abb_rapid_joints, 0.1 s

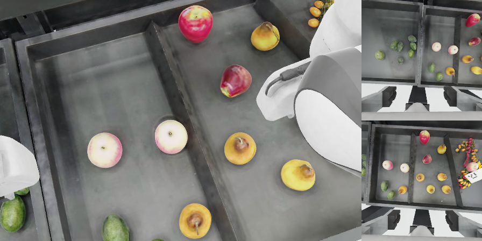R joints 3 -37 1 -159 -1 122 44, 331 -234 448, -1 -2 -100, 7 -100 2, 71. L joints 1 -38 0 -159 -1 121 43, 329 250 454, 0 -1 -100, 6 -100 1, 72. Camera 150 32 955, 38 -12 -92, -31 -95 0
T_ROB_R: MoveAbsJ [2.6,-36.9,0.6,-159.3,-0.7,122.1,44.1], vmax, fine, tool0;
T_ROB_R: g_MoveTo 71.1;
T_ROB_L: MoveAbsJ [0.7,-37.7,-0.2,-159.3,-0.9,121.5,42.5], vmax, fine, tool0;
T_ROB_L: g_MoveTo 72.2;

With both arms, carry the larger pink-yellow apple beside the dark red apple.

T_ROB_R: MoveAbsJ [7.2,-31.7,1.4,-161.5,0.6,130.7,40.8], vmax, fine, tool0;
T_ROB_R: g_MoveTo 69.3;
T_ROB_L: MoveAbsJ [0.8,-30.6,-1.5,-160.0,-3.9,127.5,35.6], vmax, fine, tool0;
T_ROB_L: g_MoveTo 69.1;
